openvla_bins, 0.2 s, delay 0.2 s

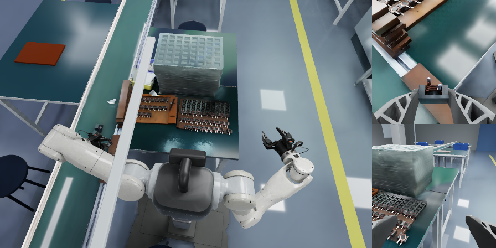R 435 41 1114, -27 -68 68, 96 -23 15, 82. L -459 108 1276, 46 -1 89, 63 71 -32, 30. Camera 1243, 2 -49 -87

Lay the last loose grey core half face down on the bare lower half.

128 128 128 128 128 128 255 129 134 123 114 99 168 59
